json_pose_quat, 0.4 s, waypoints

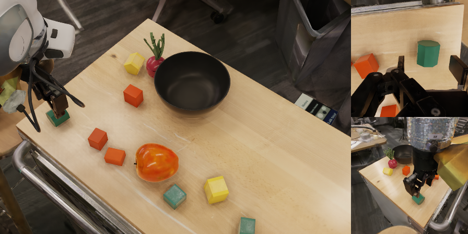R 436 224 78, 0 -2 -100, 13 99 -2, 63. Camera 193 -304 793, 44 35 -83, 62 -78 0
{"arm": {"position": [0.436, 0.224, 0.078], "rotation": [0.001, 0.063, 0.998, -0.010], "gripper": 0.063}}

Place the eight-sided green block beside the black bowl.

{"arm": {"position": [0.447, 0.234, 0.023], "rotation": [0.001, 0.082, 0.997, 0.000]}}
